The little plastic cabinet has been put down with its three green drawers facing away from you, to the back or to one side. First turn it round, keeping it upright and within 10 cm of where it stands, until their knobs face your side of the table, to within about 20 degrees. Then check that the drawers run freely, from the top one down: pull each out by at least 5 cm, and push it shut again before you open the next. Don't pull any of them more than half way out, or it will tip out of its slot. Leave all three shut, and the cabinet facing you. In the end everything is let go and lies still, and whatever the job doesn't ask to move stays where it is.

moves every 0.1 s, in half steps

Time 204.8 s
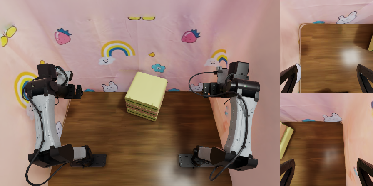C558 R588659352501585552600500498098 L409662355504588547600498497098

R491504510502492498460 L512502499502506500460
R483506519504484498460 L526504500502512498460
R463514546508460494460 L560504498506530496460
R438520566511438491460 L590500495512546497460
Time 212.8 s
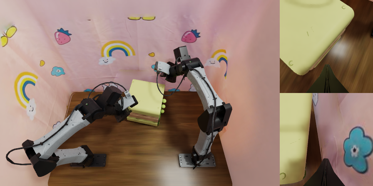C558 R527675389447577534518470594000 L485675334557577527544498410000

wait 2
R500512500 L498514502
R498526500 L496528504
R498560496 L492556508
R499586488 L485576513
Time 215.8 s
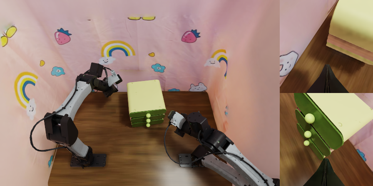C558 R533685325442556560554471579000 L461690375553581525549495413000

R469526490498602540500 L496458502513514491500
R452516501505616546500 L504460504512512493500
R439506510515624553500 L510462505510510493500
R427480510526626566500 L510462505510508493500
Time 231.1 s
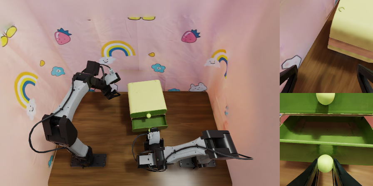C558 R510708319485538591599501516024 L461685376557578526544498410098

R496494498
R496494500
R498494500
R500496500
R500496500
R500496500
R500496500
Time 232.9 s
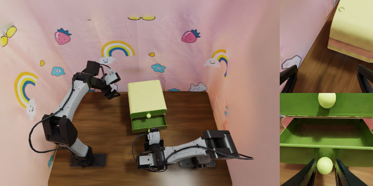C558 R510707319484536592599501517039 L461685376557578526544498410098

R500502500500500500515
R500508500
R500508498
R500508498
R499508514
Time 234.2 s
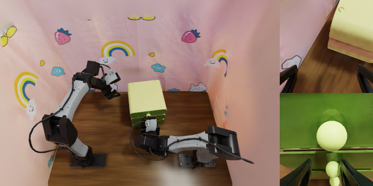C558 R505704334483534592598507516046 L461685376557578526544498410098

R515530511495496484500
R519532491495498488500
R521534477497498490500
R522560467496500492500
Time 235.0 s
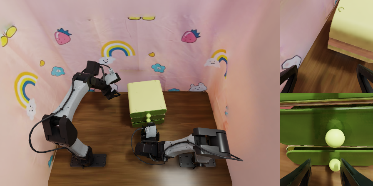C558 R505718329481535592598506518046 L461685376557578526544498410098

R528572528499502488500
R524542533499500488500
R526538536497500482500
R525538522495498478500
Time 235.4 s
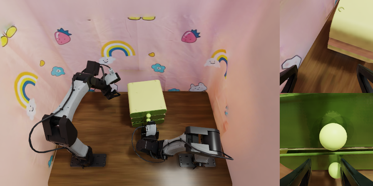C558 R505721334481533592598508517046 L461685376557578526544498410098

R523538509495498480500
R522534503495498484500
R522534503495498486500
R522532503495500488500
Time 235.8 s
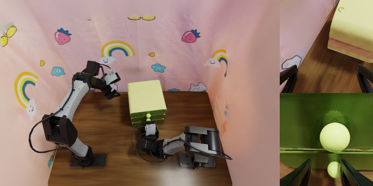C558 R505722334481534592598505518046 L461685376557578526544498410098

R524532503495500488500
R520528501495500490500
R514518501496500494500
R504508500
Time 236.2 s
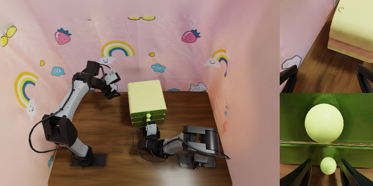C558 R508725335483537591598501518046 L461685376557578526544498410098

R504504500
hold
hold
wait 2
R502500498500500500493
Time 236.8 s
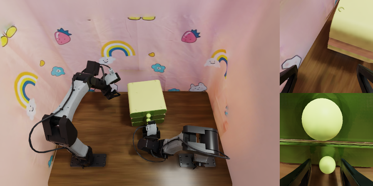C558 R508726335483537591598501518045 L461685376557578526544498410098

R506500498500500500493
R504500498500500500486
R502498498500500502486
R496494492502500502486
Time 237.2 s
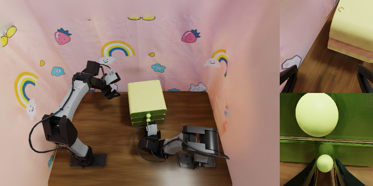C558 R509726335483538591598499518026 L461685376557578526544498410098

R495490484502500502486
R494488470502502504486
R495486456502502506493
R497486448502502506493
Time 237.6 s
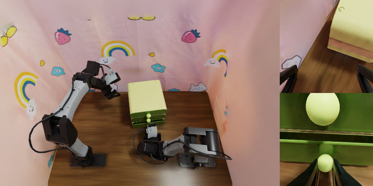C558 R509726330485539591598498517024 L461685376557578526544498410098

R499488448502502508493
R499490448503502512490
R499490448503502512490
R497490456503502514490
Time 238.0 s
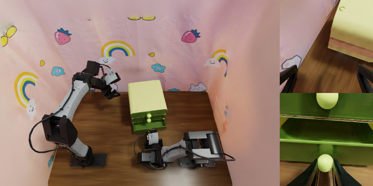C558 R511726322485539591598495518024 L461685376557578526544498410098

R492490465503502516490
R489490479503502514490
R487490489503502512490
R486488495503502512490
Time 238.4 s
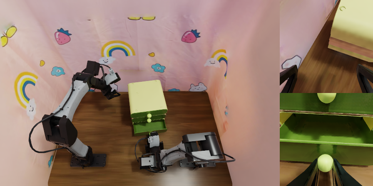C558 R512727319485539591598497518024 L461685376557578526544498410098

R486488495503502510490
R486488495503502510490
R486488495503502510490
R488488497503502510490
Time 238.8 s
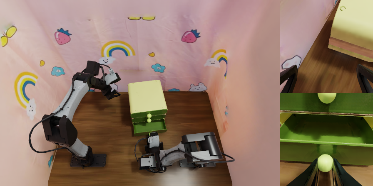C558 R511726319485538591598498517024 L461685376557578526544498410098

R490488497502500508490
R492490498
R494492498
R494492498
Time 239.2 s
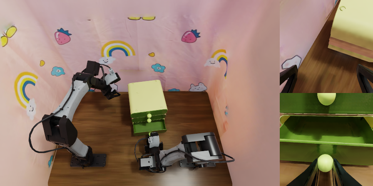C558 R511726318484538591599501517024 L461685376557578526544498410098

R494494500
R496494500
R498496500
R498496500
R498496500
R500496500
hold
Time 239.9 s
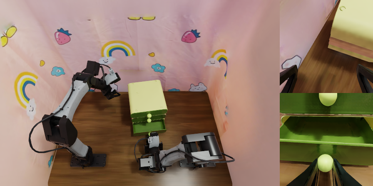C558 R510726318484538591599501517024 L461685376557578526544498410098

hold
hold
hold
hold
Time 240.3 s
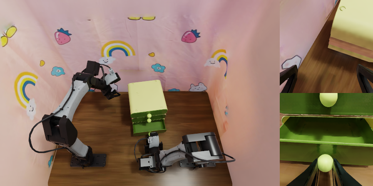C558 R510725318484538591598500517024 L461685376557578526544498410098

hold
R500500500500500502524
R500500500500500502524
R500502500500500500515
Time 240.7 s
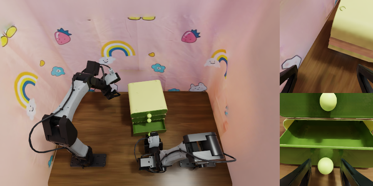C558 R510724319484536592599501517046 L461685376557578526544498410098

R500508498
R500510498
R500510498
R499510514
R498510530
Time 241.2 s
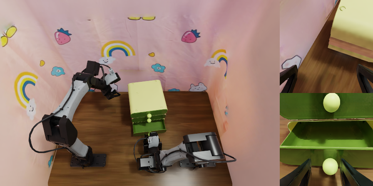C558 R507724319481535592598507518046 L461685376557578526544498410098

R505512554499500490500
R516514571499500482500
R516514571497498478500
R516516565496494474500
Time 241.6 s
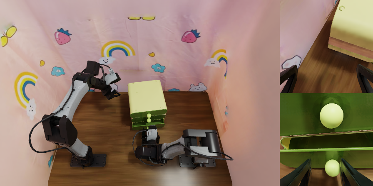C558 R506723329482533593598511515046 L461685376557578526544498410098

R515518549496492474500
R516522537495492476500
R517524519495494480500
R517524509495496482500
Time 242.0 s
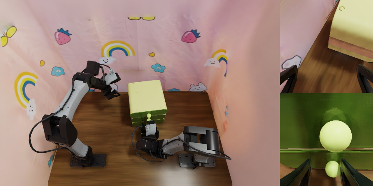C558 R505722335482534592598506517046 L461685376557578526544498410098

R520524493495498486500
R521522483495498488500
R523506457494500492500
R520488435
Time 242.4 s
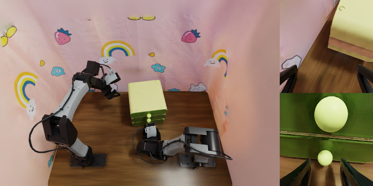C558 R510726330485539591598491520046 L461685376557578526544498410098

R508448436499504514500
R493418449502508528500
R490422469502510532500
R491440483502508530500
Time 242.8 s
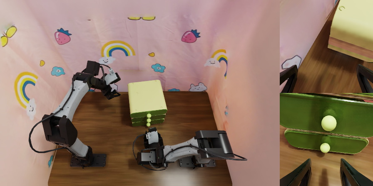C558 R510716321484538591598493520046 L461685376557578526544498410098

R496466494501508522500
R498482498501506514500
R498488500499504510500
R498492502500502506500
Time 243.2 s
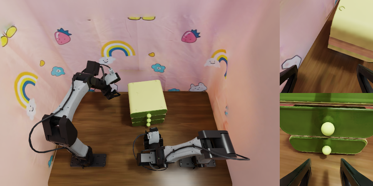C558 R510714321484537591598499518046 L461685376557578526544498410098

R498492502
R500494502
R500494502
R500496502
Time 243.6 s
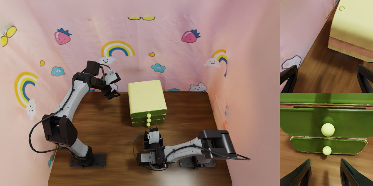C558 R510713321483537591598500518046 L461685376557578526544498410098

hold
hold
hold
hold
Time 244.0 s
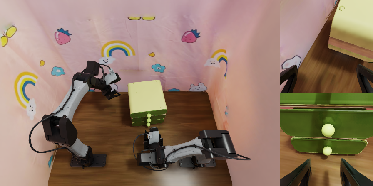C558 R510713321483537591598501518046 L461685376557578526544498410098

hold
hold
hold
hold
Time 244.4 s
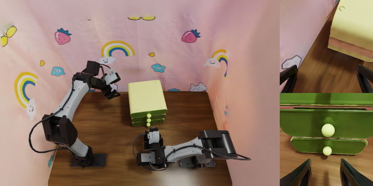C558 R510713321483537591598501518046 L461685376557578526544498410098

hold
hold
hold
hold
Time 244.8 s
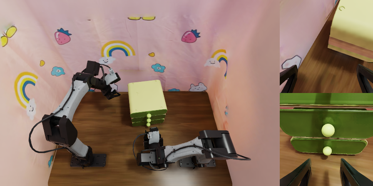C558 R510713321483537591598501518046 L461685376557578526544498410098

done
